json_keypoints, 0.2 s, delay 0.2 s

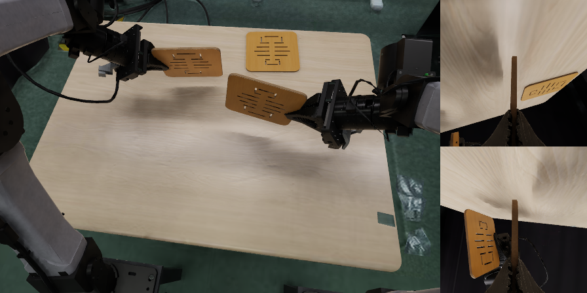R 340 -92 100, 21 82 -52, -98 18 -12, 4. L 449 194 87, 30 -60 -74, 95 10 30, 4. Camera 55 -12 547, 41 10 -91, 13 -99 -5
{"right": {"points": [314.4, -190.5, 162.8, 351.9, -93.8, 101.2, 328.5, -89.5, 98.4]}, "left": {"points": [412.6, 266.1, 176.5, 460.0, 195.4, 91.1, 437.3, 193.0, 83.8]}}

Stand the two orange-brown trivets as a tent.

{"right": {"points": [345.2, -137.2, 160.7, 351.1, -42.7, 86.3, 331.4, -41.0, 89.6]}, "left": {"points": [401.2, 223.7, 160.0, 431.1, 148.5, 70.9, 411.5, 148.2, 66.8]}}
